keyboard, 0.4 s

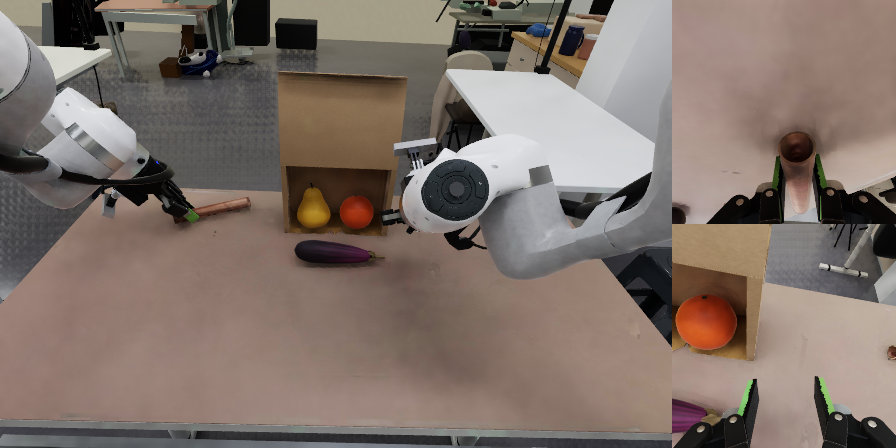R 173 440 596, 10 64 76, 97 -23 7, 55. L -326 541 709, 45 87 22, -44 0 90, 27. Camera 559, 2 62 78, 100 -4 0

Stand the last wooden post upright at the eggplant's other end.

R> d56 w10 k8 q6 l5 L> d1 r15 x27
